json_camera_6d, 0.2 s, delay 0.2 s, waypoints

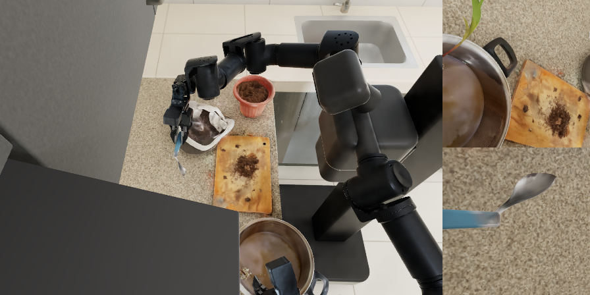R -150 -29 1091, -11 82 57, -98 -17 6, 18. L 113 327 749, -20 -12 97, 94 -28 17, 41. Camera 1054, 0 -53 -85
{"right": {"position": [-0.150, -0.029, 1.091], "rotation": [-0.144, 0.550, -0.823, -0.983, -0.173, 0.057], "gripper": 0.018}, "left": {"position": [0.113, 0.327, 0.749], "rotation": [-0.256, -0.952, -0.167, 0.945, -0.283, 0.165], "gripper": 0.041}}

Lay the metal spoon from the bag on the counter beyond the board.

{"right": {"position": [-0.144, 0.096, 1.099], "rotation": [-0.254, 0.401, -0.880, -0.955, -0.248, 0.163], "gripper": 0.000}, "left": {"position": [0.113, 0.327, 0.750], "rotation": [-0.255, -0.953, -0.165, 0.946, -0.281, 0.163], "gripper": 0.040}}
